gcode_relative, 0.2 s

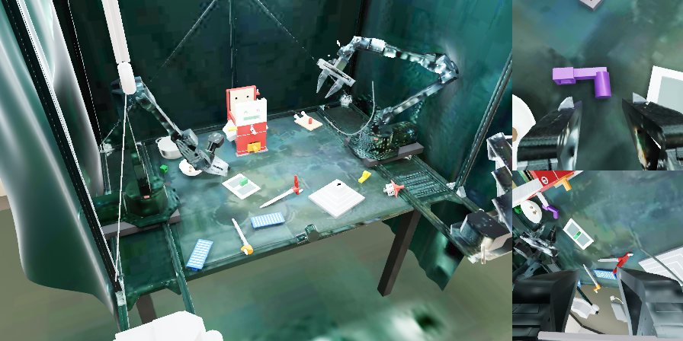R 80 -239 292, -6 59 -80, -49 -72 -50, 33. L 90 184 42, 47 -53 -71, -78 -63 -5, 38. Camera -1021 484 936, 73 -30 -62, -38 -93 0

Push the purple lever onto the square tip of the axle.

T1 G91 G1 X0.0 Y0.0 Z0.0 A0.0 B0.0 C0.0 S33.0
T2 G91 G1 X2.5 Y-3.0 Z-3.5 A-0.1 B-0.2 C0.3 S37.6
